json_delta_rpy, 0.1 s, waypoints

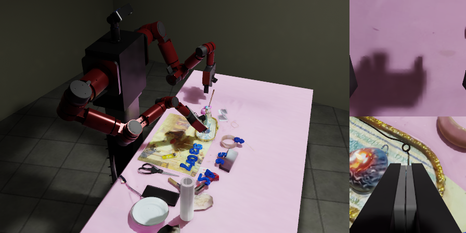R 458 65 73, 48 42 -77, 66 -75 -1, 0. L 377 433 113, -1 -1 -100, 1 -100 1, 78. Camera 870 -1535 1276, -28 78 -56, 94 34 0

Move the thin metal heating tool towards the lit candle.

{"right": {"position": {"x": 10.4, "y": 3.0, "z": -0.4}, "rotation": {"roll": 0.0, "pitch": 0.0, "yaw": 0.4}}}
